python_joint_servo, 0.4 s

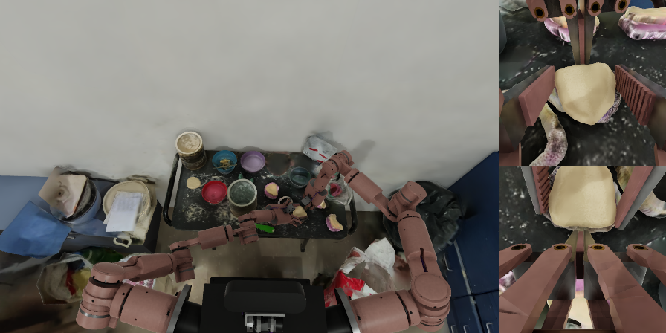R joints -23 73 32 -50 72 87 -86, 442 -202 21, -8 12 -99, 82 58 0, 0. L joints -118 -119 144 -56 0 34 -14, 425 -177 26, 33 -72 -61, -91 -42 1, 59. Camera -81 15 1317, 49 3 -87, 2 -100 -2
right.servo_j([-0.409, 1.269, 0.563, -0.879, 1.261, 1.518, -1.507])
right.gripper.move(0.000)
left.servo_j([-2.057, -2.069, 2.519, -0.976, 0.008, 0.589, -0.246])
left.gripper.move(0.059)

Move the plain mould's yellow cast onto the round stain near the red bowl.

left.servo_j([-2.054, -2.059, 2.524, -1.020, 0.004, 0.623, -0.247])
left.gripper.move(0.018)
